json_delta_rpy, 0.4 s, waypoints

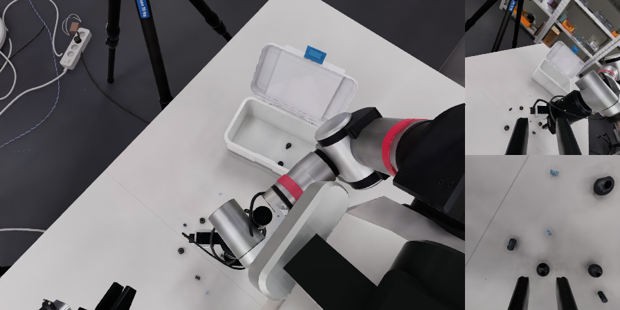R 174 -34 35, 1 0 -100, 59 -81 0, 27. L 278 183 272, 27 -92 -30, -69 -40 61, 28. Camera 151 19 940, 19 -24 -95, -78 -62 0

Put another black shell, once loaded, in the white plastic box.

{"right": {"position": {"x": -0.8, "y": 0.4, "z": -21.0}, "rotation": {"roll": -0.1, "pitch": 0.4, "yaw": 3.0}, "grip": 0.32}, "left": {"position": {"x": -0.1, "y": 0.2, "z": -0.1}, "rotation": {"roll": 0.0, "pitch": 0.1, "yaw": 0.0}}}
